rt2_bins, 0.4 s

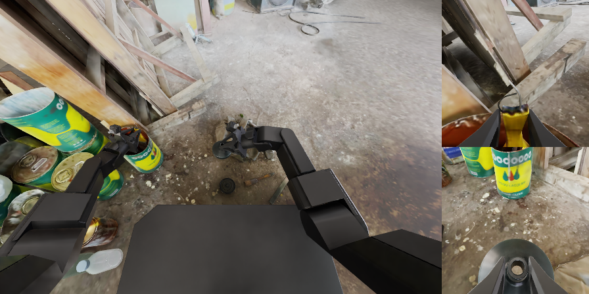R 520 17 278, 15 83 -53, 98 -17 0, 22. L 616 407 241, 95 -22 -20, -25 -96 -13, 25. Base. Camera 217 26 784, 50 0 -86, 0 -100 0

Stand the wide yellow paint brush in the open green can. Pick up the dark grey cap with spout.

0 128 128 128 128 128 128 255 128 128 121 130 131 128 255 128 128 128
